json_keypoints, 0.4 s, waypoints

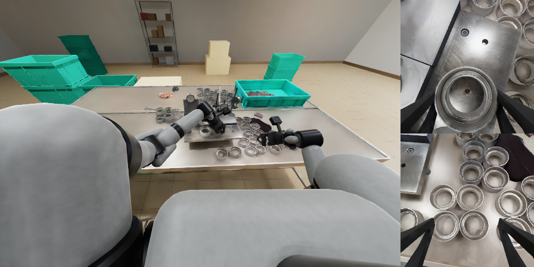R 496 -321 126, 66 13 -74, 18 -98 -1, 89. L 588 -71 119, 24 -51 -83, -91 -42 0, 69. Base. Camera 65 60 605, 70 -1 -71, -1 -100 0
{"right": {"points": [416.4, -336.7, 214.4, 486.2, -267.9, 126.2, 505.9, -374.9, 125.5]}, "left": {"points": [559.2, -9.5, 218.2, 547.4, -89.7, 119.2, 627.8, -51.9, 118.8]}, "base": [0.0, 0.0, 0.000]}

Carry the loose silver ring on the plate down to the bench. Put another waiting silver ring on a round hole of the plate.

{"right": {"points": [416.5, -337.9, 213.9, 486.0, -268.9, 125.4, 505.9, -377.1, 125.0]}, "left": {"points": [559.3, -9.4, 218.2, 553.1, -86.9, 119.1, 622.2, -54.5, 118.9]}}
